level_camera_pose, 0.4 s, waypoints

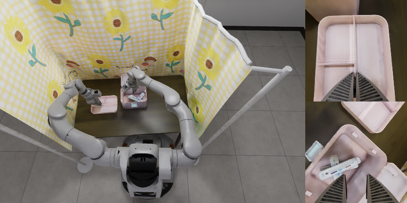R -169 1255 769, -16 97 20, -67 -25 69, 45. L -435 1332 672, 26 97 2, 7 0 -100, 2. Camera 1425, 0 88 47, 100 -1 0
R458814442484597520433475569045 L391833418526597502507500400002

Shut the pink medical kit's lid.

R460814446481596519466476591045 L390834417525597502508500400000
